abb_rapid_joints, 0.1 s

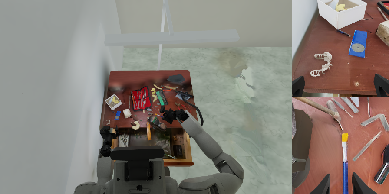R joints -10 -49 28 110 -13 -46 45, 507 -179 30, 27 53 -81, 89 -46 0, 28. L joints -31 3 3 -125 4 26 1, 446 238 28, 93 -2 -38, -1 -100 2, 89. Camera 67 -29 1210, 47 -1 -88, -5 -100 -1
T_ROB_R: MoveAbsJ [-9.8,-49.5,28.0,109.9,-12.9,-46.1,44.9], vmax, fine, tool0;
T_ROB_R: g_MoveTo 28.3;
T_ROB_L: MoveAbsJ [-31.0,2.9,2.5,-124.6,4.2,26.1,1.1], vmax, fine, tool0;
T_ROB_L: g_MoveTo 89.1;

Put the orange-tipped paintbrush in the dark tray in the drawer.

T_ROB_R: MoveAbsJ [-9.2,-49.2,27.8,109.5,-12.7,-45.1,44.1], vmax, fine, tool0;
T_ROB_R: g_MoveTo 28.5;
T_ROB_L: MoveAbsJ [-30.9,2.9,2.4,-124.8,4.2,26.4,1.1], vmax, fine, tool0;
